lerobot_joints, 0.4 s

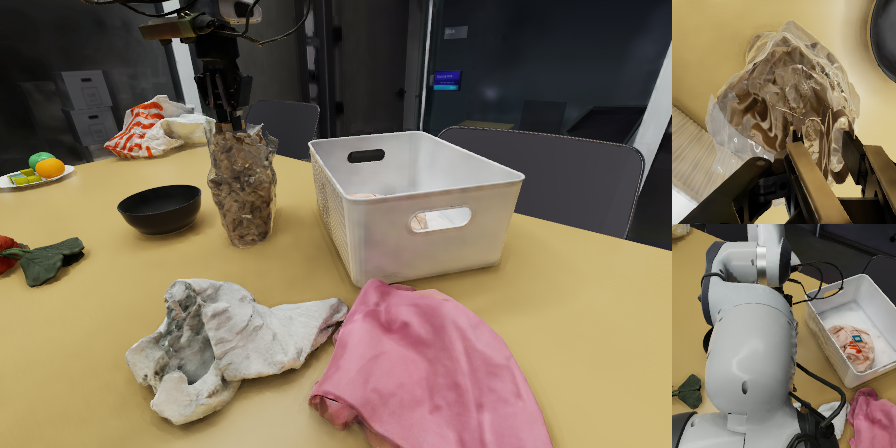R joints 5 13 21 -96 -5 109 23, 581 247 226, -2 0 -100, -6 100 0, 34. Camera 174 -333 341, 70 55 -46, 61 -79 -4
{"j1.pos": 4.9, "j2.pos": 13.1, "j3.pos": 20.5, "j4.pos": -96.1, "j5.pos": -5.4, "j6.pos": 109.3, "j7.pos": 22.8, "grip.pos": 38}

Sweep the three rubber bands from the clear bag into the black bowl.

{"j1.pos": 8.6, "j2.pos": 11.2, "j3.pos": 26.3, "j4.pos": -94.6, "j5.pos": -6.4, "j6.pos": 105.9, "j7.pos": 3.2, "grip.pos": 0}
